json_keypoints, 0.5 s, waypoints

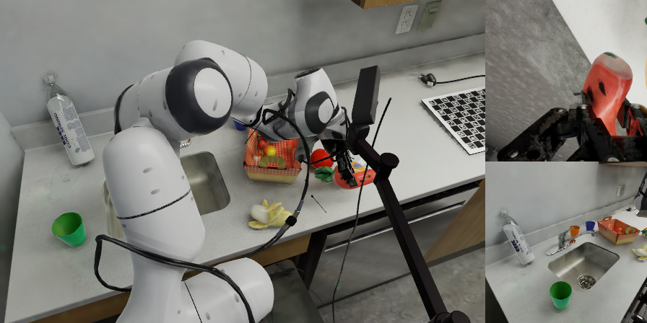R 277 -521 117, -44 -31 -84, 81 -54 -23, 28. Camera -202 0 881, 63 -24 -73, -36 -93 0
{"arm": {"points": [330.1, -483.5, 218.2, 257.6, -508.2, 122.7, 296.6, -534.0, 111.9]}}

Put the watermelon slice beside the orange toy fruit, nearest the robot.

{"arm": {"points": [301.4, -482.7, 148.8, 268.1, -523.9, 40.6, 286.1, -532.5, 40.2]}}
